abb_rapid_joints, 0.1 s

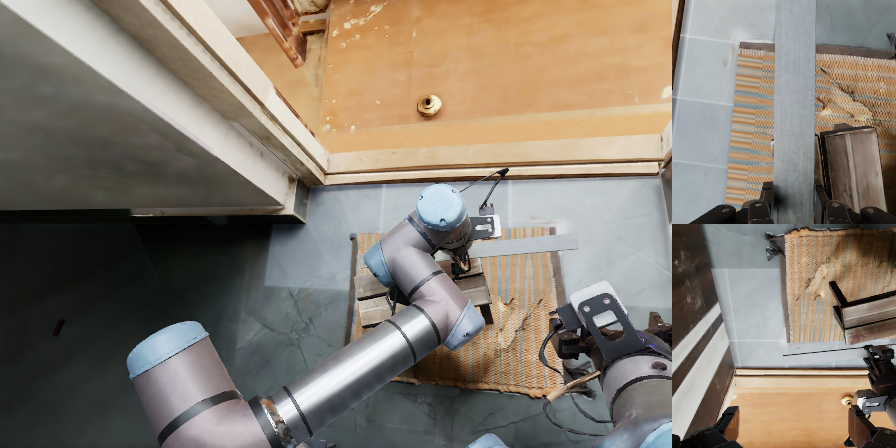R joints 45 -128 111 -94 -70 -40, 371 -333 688, 49 0 -87, 1 100 1, 88. L joints 42 -63 90 -117 -91 -144, 530 -107 366, -1 0 -100, -99 -12 1, 34. Camera 292 -207 1380, 27 35 -90, 10 -94 -34
T_ROB_R: MoveAbsJ [44.7,-127.6,110.6,-94.0,-69.7,-40.3], vmax, fine, tool0;
T_ROB_R: g_MoveTo 87.6;
T_ROB_L: MoveAbsJ [42.3,-63.0,90.1,-117.3,-90.6,-143.9], vmax, fine, tool0;
T_ROB_L: g_MoveTo 34.0;

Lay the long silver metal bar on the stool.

T_ROB_L: MoveAbsJ [40.8,-76.3,109.5,-123.5,-90.6,-151.4], vmax, fine, tool0;
T_ROB_L: g_MoveTo 0.0;
